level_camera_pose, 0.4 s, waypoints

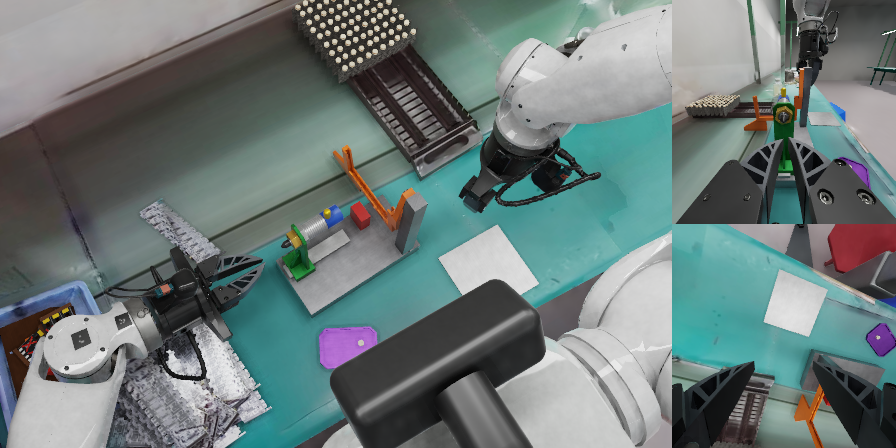R 220 910 407, -6 100 -6, -65 -9 -76, 70. L -114 921 286, 81 25 54, 56 0 -83, 16. Camera 1071, 0 93 36, 100 0 0
R555727352494600494435491424070 L472730322581525554556500417016

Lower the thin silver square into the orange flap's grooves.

R555752348499600499416498446070
